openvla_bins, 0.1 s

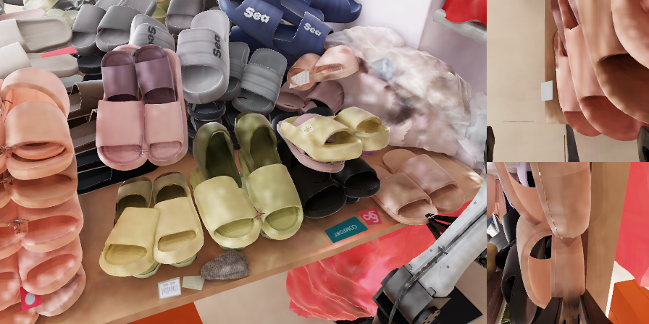R 421 130 939, -49 -39 78, 7 87 48, 12. L -467 72 575, -15 41 90, 93 -26 27, 98. Camera 729, 0 -76 -65

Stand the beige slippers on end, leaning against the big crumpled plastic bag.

128 128 128 129 128 128 0 128 128 128 128 128 128 255
